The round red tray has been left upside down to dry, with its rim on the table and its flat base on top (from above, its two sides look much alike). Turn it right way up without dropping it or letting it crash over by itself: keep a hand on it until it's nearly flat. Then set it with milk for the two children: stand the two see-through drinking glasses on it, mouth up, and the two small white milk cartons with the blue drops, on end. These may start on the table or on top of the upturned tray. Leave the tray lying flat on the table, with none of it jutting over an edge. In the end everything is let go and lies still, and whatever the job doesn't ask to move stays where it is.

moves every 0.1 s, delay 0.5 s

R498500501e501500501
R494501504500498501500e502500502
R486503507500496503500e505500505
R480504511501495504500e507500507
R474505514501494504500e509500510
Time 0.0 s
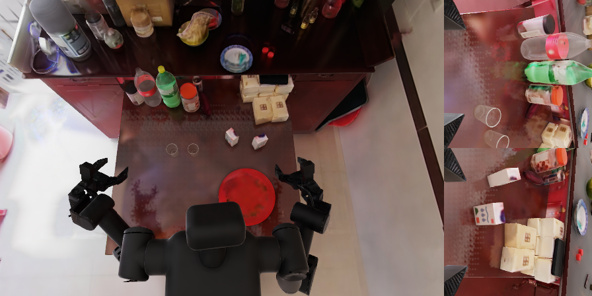C572 R577784330474559577595501531103e573771209 L389783327533558574592497461104e425777226

R469507515500493505500e511501513
R464508516499492506500e513500516
R461508515499491507500e515499518
R458509514498491508500e516498518
R458511512497491508500e517497519
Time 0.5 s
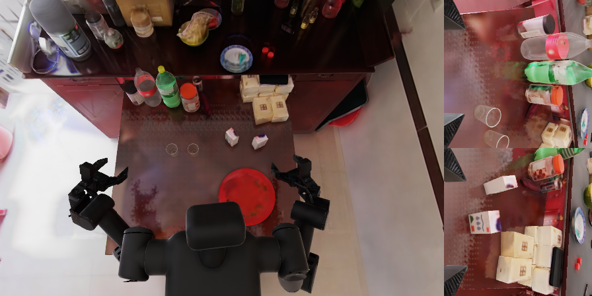C572 R571785333468557576593505536103e575771211 L389783327533558574592497461104e425777226

R458511509496492507500e518496520
R460513506495493507500e518495520
R462514503494493508500e518494520
R467517501492495508500e519493521
R472519499490496506500e519491522
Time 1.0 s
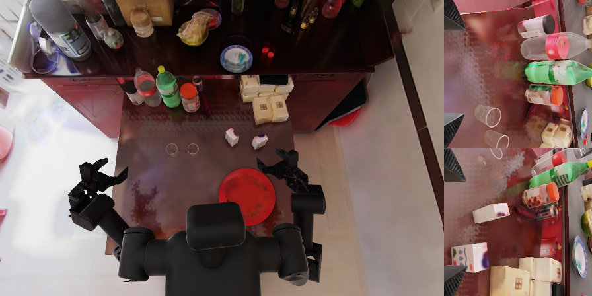C572 R551789341450553568586518549103e582771218 L389783327533558574592497461104e425777226

R478520497489497505500e519490522
R483520497488499505500e518489520
R490523496487501504500e517488519
R496524496487502502500e517487518
R502524495486503501500e516487517
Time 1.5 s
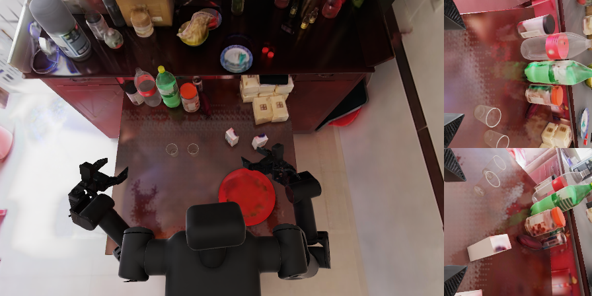C572 R532796342435551556576536554103e591768227 L389783327533558574592497461104e425777226

R507524495486504500500e515486516
R512523497487506499500e514486514
R516522497487506498500e513486512
R518521497487506498500e512487512
R519519498489506498500e510488510
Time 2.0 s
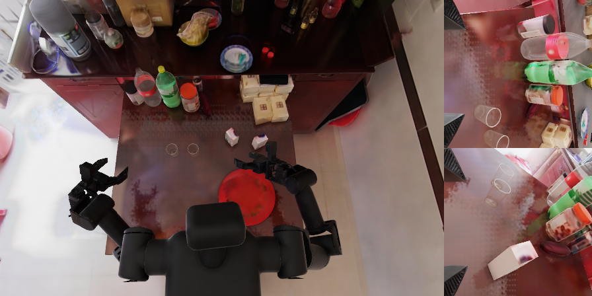C572 R525806340431556545572553545103e599763236 L389783327533558574592497461104e425777226

R519517498490506497500e509489508
R518514498491506497500e508490506
R516510499494504498500e506492505
R512508499496503499500e504494503
R508505500497502499500e502497502
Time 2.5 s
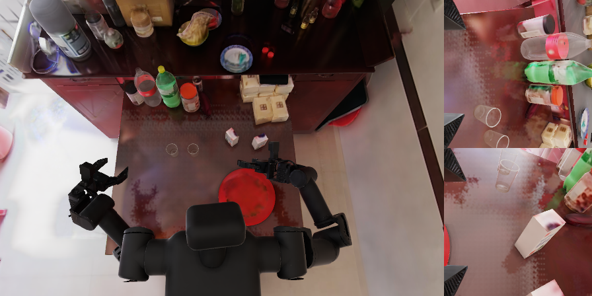C572 R531817337435567536575562521103e607756243 L389783327533558574592497461104e425777226

R504502501e501499502
hold
hold
hold
hold
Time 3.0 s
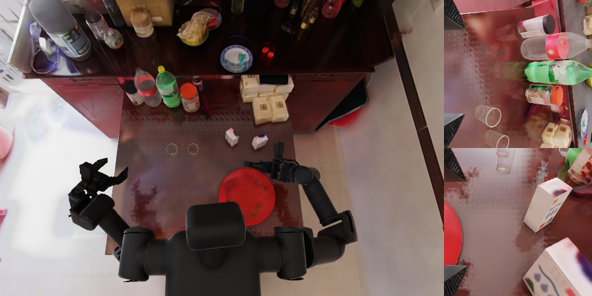C572 R538823336439573533578562508103e610752245 L389783327533558574592497461104e425777226

R499510502500500500460
R498518504500500500460
R496516503500500500460
R497512503500500500476
R498511503500500501491
R498510502
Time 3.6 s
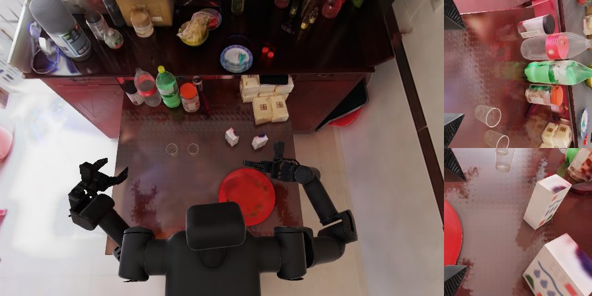C572 R538823336440573532579562507103e610752246 L389783327533558574592497461104e425777226

R499508501
R499506501
R499506501
R498506502
R498506502
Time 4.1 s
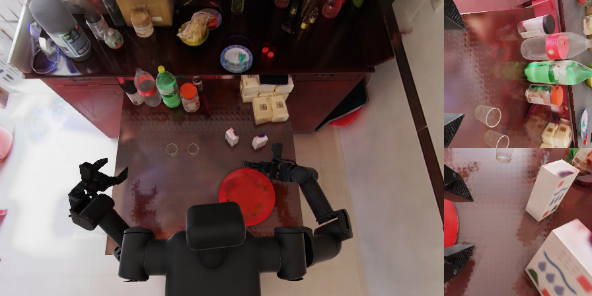C572 R538831337440573532579561507059e607754247 L389783327533558574592497461104e425777226

R498505501
R498503501
R499502500
R499502499
R500502499
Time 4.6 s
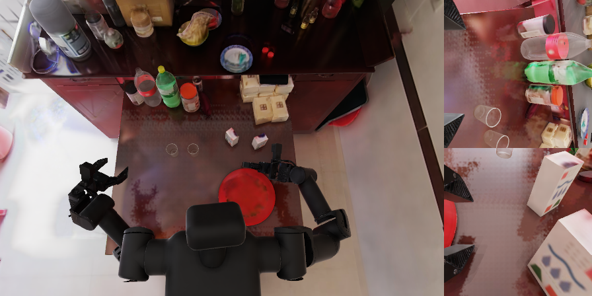C572 R538835337440573531579561507059e606755248 L389783327533558574592497461104e425777226

R500502499
R499502499
R499502499
R500502499
R500502499
R499502499
R499502499
R500502499
R500502499
R499503492
R498503486
R497503477
R497503471
R497503468
R496503467
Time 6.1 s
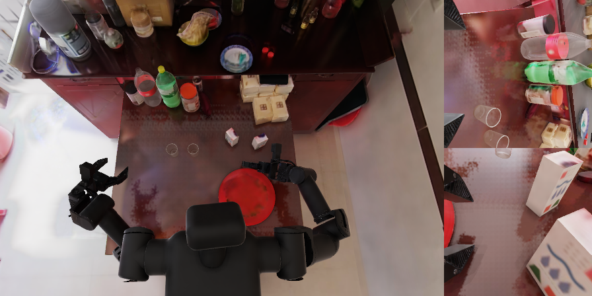C572 R538835338439573532578562507059e606756248 L389783327533558574592497461104e425777226

R496503467
R496503466
R496503466
R496503467
R497503467
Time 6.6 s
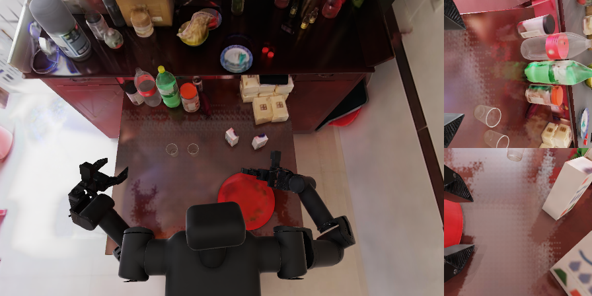C572 R536835327440573533578562507059e609754239 L389783327533558574592497461104e425777226

R497502467
R497502466
R496502467
R496502467
R496502467
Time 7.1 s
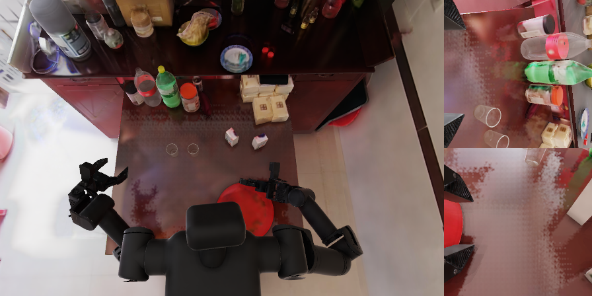C572 R534835313440573533578562507058e612750229 L389783327533558574592497461104e425777226

R496502467
R496502467
R496502466
R496502466
R496502466
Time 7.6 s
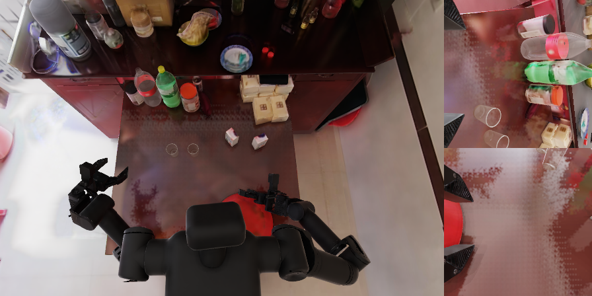C572 R532835299440573533578562507058e615745220 L389783327533558574592497461104e425777226

R496502466
R498491481
R500480497
R503468492501502502500
R505464474502504505500
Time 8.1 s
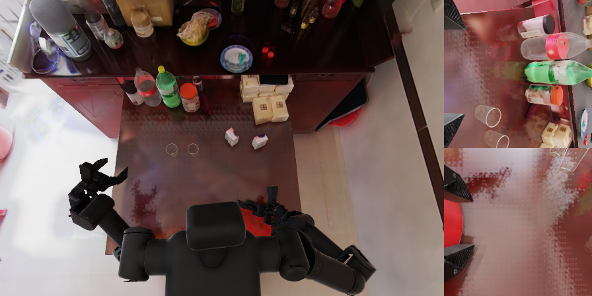C572 R529835286440573533578562507058e617739213 L389783327533558574592497461104e425777226

R506475459500504506500
R509485459499504505500
R510488461499505505500
R506492476499504503500
R507495476500504503500
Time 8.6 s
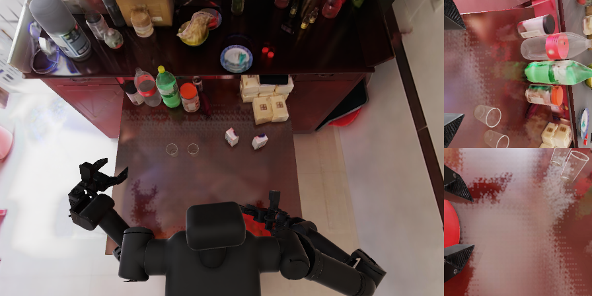C572 R529828281440572534578562506058e620731210 L389783327533558574592497461104e425777226

R509491474502505504500
R513495463499506504500
R509497476499504503500
R510500477500504503500
R510497472502505505500
